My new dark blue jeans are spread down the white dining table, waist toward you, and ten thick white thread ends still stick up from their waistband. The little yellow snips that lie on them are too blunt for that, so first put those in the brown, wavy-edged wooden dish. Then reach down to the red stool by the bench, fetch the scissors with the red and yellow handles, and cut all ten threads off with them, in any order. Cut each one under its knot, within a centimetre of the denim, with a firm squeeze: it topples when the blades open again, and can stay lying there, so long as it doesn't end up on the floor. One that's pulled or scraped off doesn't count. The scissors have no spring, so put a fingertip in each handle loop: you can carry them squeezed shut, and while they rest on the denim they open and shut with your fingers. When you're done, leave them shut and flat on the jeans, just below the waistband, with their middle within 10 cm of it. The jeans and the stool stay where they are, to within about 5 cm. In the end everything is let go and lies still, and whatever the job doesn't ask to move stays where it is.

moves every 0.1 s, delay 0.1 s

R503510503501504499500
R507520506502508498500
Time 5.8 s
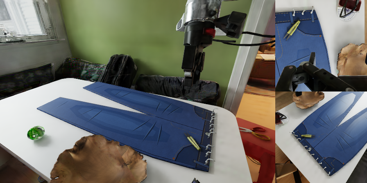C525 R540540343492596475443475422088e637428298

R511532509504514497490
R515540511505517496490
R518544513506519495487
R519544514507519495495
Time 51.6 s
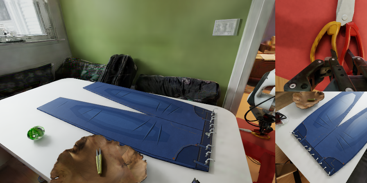C525 R714671432499600499537502593022e665520372

R500488501
R501477501
R501458501
R502442500
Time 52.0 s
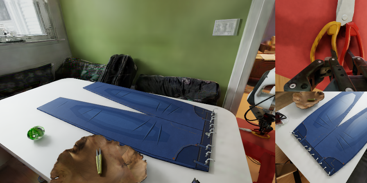C525 R713668432499600499537501593022e664515372

R502430498
R501423496
R499442493
R498464491
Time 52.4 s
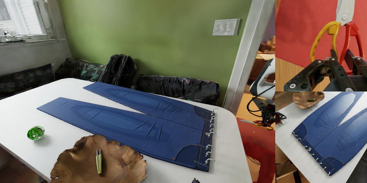C525 R714649434500600501537499593022e663502373

R498484490
R501497491
R503501494
R504501498
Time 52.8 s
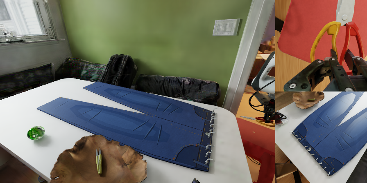C525 R712645432499600499537501593022e661495372

R505499502
R503499503
R502500504
R500500504
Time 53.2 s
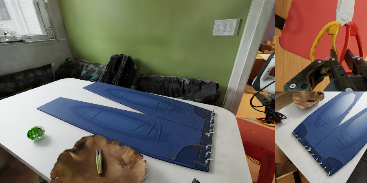C525 R713644431500600498536502593022e661495372

R500501504
R500501503
R501502502
R501502501
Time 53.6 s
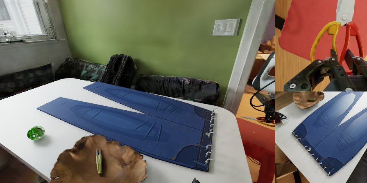C525 R713644432499600499536502593022e661495372

R501502501
R501503501
R501503501
R501502500
R500501500
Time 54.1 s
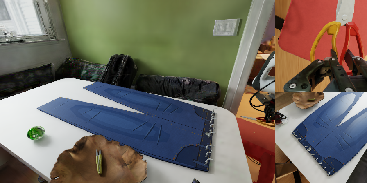C525 R713645432499600499536501593022e661495372

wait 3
R500487500
R500475500
R499452500
R497433498
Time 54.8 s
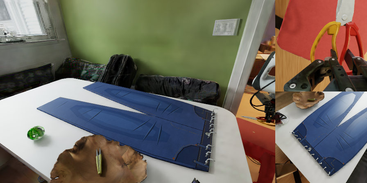C525 R715642433500600499536500593022e660492371

R494417495
R491410490
R489432486
R486434484
